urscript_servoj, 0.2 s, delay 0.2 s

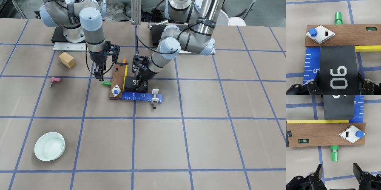R joints 103 -93 134 -138 -92 -73, 357 -161 91, 8 0 -100, 99 -7 8, 68. L joints -106 -107 -129 -29 65 77, 378 8 39, -3 -42 -91, -100 7 0, 71. Camera 891 -2 803, -51 5 -86, 1 100 5
servoj([1.7953, -1.6186, 2.3470, -2.4019, -1.5973, -1.2733]) # right
rq_move(56) # right
servoj([-1.8550, -1.8656, -2.2516, -0.5001, 1.1399, 1.3475]) # left
rq_move(47) # left

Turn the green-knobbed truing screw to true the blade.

servoj([1.7962, -1.6290, 2.3448, -2.3976, -1.5994, -1.2727]) # right
rq_move(0) # right
rq_move(165) # left
